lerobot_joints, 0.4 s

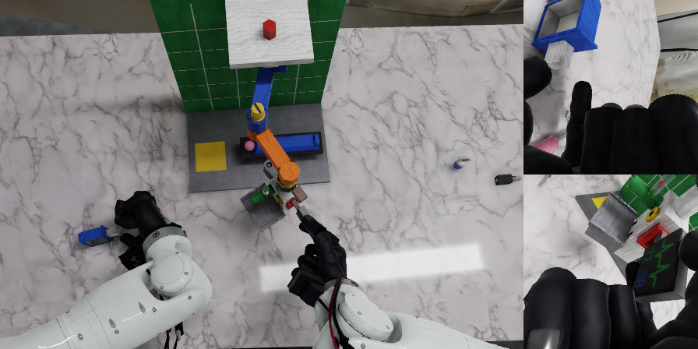R joints -68 -36 21 -136 97 -17 -79, 353 -100 194, 94 35 5, -5 0 100, 41, tips -23 -128 201, -10 -177 195, -30 -137 94, -13 -136 82, 2 -128 80. L joints 66 -57 -18 -94 117 20 -79, 391 251 46, -18 70 -69, 97 26 1, 29, tips -34 148 186, -23 175 182, -29 139 86, -18 136 76, 1 130 70. Camera 165 -24 1124, 29 0 -96, -2 -100 0
{"right_j1.pos": -67.6, "right_j2.pos": -35.6, "right_j3.pos": 20.5, "right_j4.pos": -135.9, "right_j5.pos": 97.5, "right_j6.pos": -17.1, "right_j7.pos": -79.2, "right_grip.pos": 45, "right_thumb_x.pos": -23.1, "right_thumb_y.pos": -127.7, "right_thumb_z.pos": 201.3, "right_index_x.pos": -10.0, "right_index_y.pos": -176.7, "right_index_z.pos": 195.4, "right_middle_x.pos": -29.7, "right_middle_y.pos": -137.5, "right_middle_z.pos": 94.5, "right_ring_x.pos": -13.3, "right_ring_y.pos": -136.2, "right_ring_z.pos": 82.5, "right_little_x.pos": 1.9, "right_little_y.pos": -128.3, "right_little_z.pos": 80.2, "left_j1.pos": 65.6, "left_j2.pos": -57.3, "left_j3.pos": -18.3, "left_j4.pos": -93.5, "left_j5.pos": 117.1, "left_j6.pos": 19.6, "left_j7.pos": -79.2, "left_grip.pos": 31, "left_thumb_x.pos": -34.0, "left_thumb_y.pos": 148.0, "left_thumb_z.pos": 186.0, "left_index_x.pos": -23.2, "left_index_y.pos": 175.4, "left_index_z.pos": 182.0, "left_middle_x.pos": -28.9, "left_middle_y.pos": 138.8, "left_middle_z.pos": 85.5, "left_ring_x.pos": -17.9, "left_ring_y.pos": 135.7, "left_ring_z.pos": 75.6, "left_little_x.pos": 1.0, "left_little_y.pos": 130.2, "left_little_z.pos": 69.6}

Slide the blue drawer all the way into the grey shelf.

{"right_j1.pos": -67.6, "right_j2.pos": -35.6, "right_j3.pos": 20.5, "right_j4.pos": -135.9, "right_j5.pos": 97.5, "right_j6.pos": -17.1, "right_j7.pos": -79.2, "right_grip.pos": 0, "right_thumb_x.pos": -23.2, "right_thumb_y.pos": -127.7, "right_thumb_z.pos": 201.3, "right_index_x.pos": -10.2, "right_index_y.pos": -176.9, "right_index_z.pos": 195.5, "right_middle_x.pos": -29.7, "right_middle_y.pos": -137.5, "right_middle_z.pos": 94.5, "right_ring_x.pos": -13.3, "right_ring_y.pos": -136.2, "right_ring_z.pos": 82.5, "right_little_x.pos": 1.9, "right_little_y.pos": -128.4, "right_little_z.pos": 80.1, "left_j1.pos": 69.3, "left_j2.pos": -56.1, "left_j3.pos": -20.2, "left_j4.pos": -92.2, "left_j5.pos": 118.9, "left_j6.pos": 20.6, "left_j7.pos": -75.3, "left_grip.pos": 0, "left_thumb_x.pos": -24.5, "left_thumb_y.pos": 158.1, "left_thumb_z.pos": 180.0, "left_index_x.pos": -16.4, "left_index_y.pos": 163.1, "left_index_z.pos": 174.8, "left_middle_x.pos": -28.9, "left_middle_y.pos": 138.8, "left_middle_z.pos": 85.5, "left_ring_x.pos": -17.9, "left_ring_y.pos": 135.7, "left_ring_z.pos": 75.6, "left_little_x.pos": 0.9, "left_little_y.pos": 130.2, "left_little_z.pos": 69.6}
